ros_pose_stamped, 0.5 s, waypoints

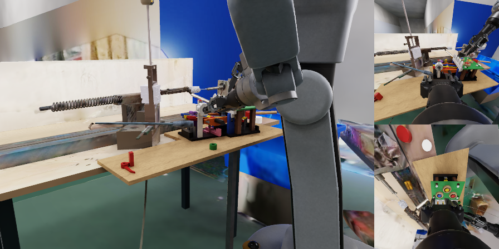R 270 -135 164, 31 41 -86, -82 57 -2, 38. L 249 117 129, 71 -56 -43, -62 -79 0, 51. Camera -71 926 307, 44 -86 -25, -89 -45 0
right_pose: {position: {x: 0.2704, y: -0.1351, z: 0.1637}, orientation: {x: -0.447, y: 0.854, z: 0.114, w: 0.240}}
right_gripper: {position: 0.0385}
left_pose: {position: {x: 0.2492, y: 0.1170, z: 0.1287}, orientation: {x: 0.800, y: -0.276, z: 0.504, w: 0.173}}
left_gripper: {position: 0.0511}

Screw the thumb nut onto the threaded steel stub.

right_pose: {position: {x: 0.2701, y: -0.1352, z: 0.1637}, orientation: {x: -0.448, y: 0.854, z: 0.115, w: 0.240}}
left_pose: {position: {x: 0.2417, y: 0.1282, z: 0.1042}, orientation: {x: 0.913, y: -0.314, z: 0.230, w: 0.122}}
left_gripper: {position: 0.0423}
